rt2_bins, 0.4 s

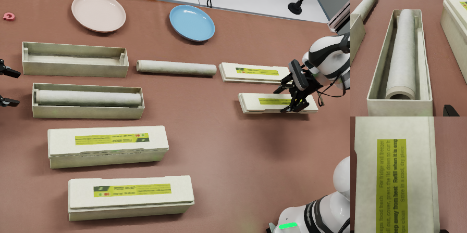R 460 -631 45, 0 28 -96, 100 0 0, 79. L 449 263 78, 2 -90 -44, -100 -2 -1, 89. Camera -113 183 892, 48 -36 -80, -17 -93 32

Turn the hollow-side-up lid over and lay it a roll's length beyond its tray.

0 128 125 116 128 128 127 142 128 128 128 128 128 129 0
